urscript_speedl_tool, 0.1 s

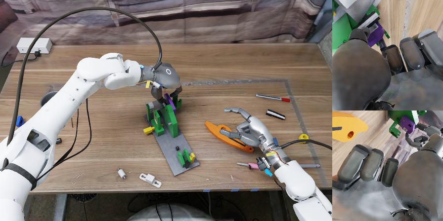R 195 739 455, -95 20 24, -28 -20 -94, 85, tips -55 -113 235, -55 -217 235, -14 -141 137, 7 -140 130, 21 -146 122. L 5 754 578, -12 97 20, 76 -4 64, 23, tips -58 154 218, -58 185 218, -25 149 131, -6 151 126, 10 156 118. Camera 877, 0 82 57, 100 0 0

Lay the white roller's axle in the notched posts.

speedl(in_tool([0.000, 0.000, 0.000, 0.00, 0.00, 0.00]), a=5) # right
rq_move(19) # right
set_thumb([0.000, 0.000, 0.000]) # right
set_index([0.000, 0.000, 0.000]) # right
set_middle([0.000, 0.000, 0.000]) # right
set_ring([0.000, 0.000, 0.000]) # right
set_little([0.000, 0.000, 0.000]) # right
speedl(in_tool([-0.008, 0.012, -0.013, 0.00, 0.00, 0.00]), a=5) # left
rq_move(186) # left
set_thumb([0.000, 0.000, 0.000]) # left
set_index([0.000, 0.000, 0.000]) # left
set_middle([0.000, 0.000, 0.000]) # left
set_ring([0.000, 0.000, 0.000]) # left
set_little([0.000, 0.000, 0.000]) # left
